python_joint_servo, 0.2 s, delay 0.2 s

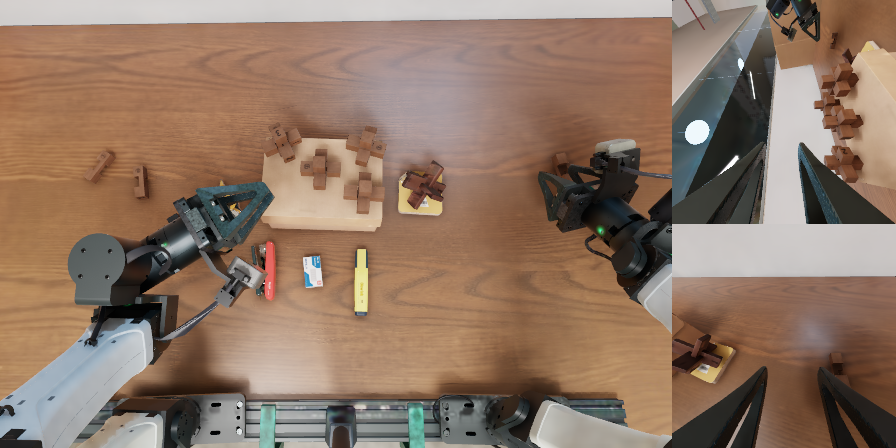R joints -30 93 39 9 -39 -25, 375 -349 110, 81 26 -53, 24 -97 -10, 52. L joints -4 82 18 69 56 90, 304 102 232, 53 -85 5, 11 1 -99, 35. Camera 145 4 705, 25 1 -97, 0 -100 -1
right.servo_j([-0.516, 1.620, 0.683, 0.166, -0.678, -0.432])
right.gripper.move(0.052)
left.servo_j([-0.070, 1.436, 0.318, 1.211, 0.980, 1.574])
left.gripper.move(0.035)

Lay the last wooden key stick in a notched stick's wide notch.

right.servo_j([-0.673, 1.746, 0.650, 0.369, -0.819, -0.581])
left.gripper.move(0.036)
